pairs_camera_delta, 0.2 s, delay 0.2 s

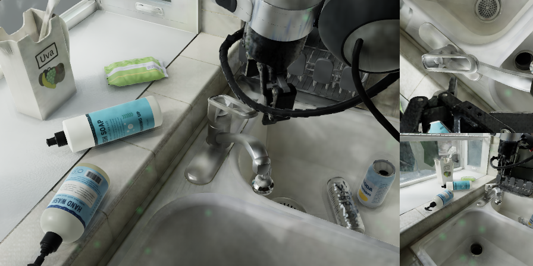R 92 -54 662, -4 52 85, 21 84 -50, 87. Camera 569, 0 -73 -68

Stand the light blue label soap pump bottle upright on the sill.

position x=-61 y=+6 z=-25 rotation rx=+3.3 ry=-4.7 rz=-10.1
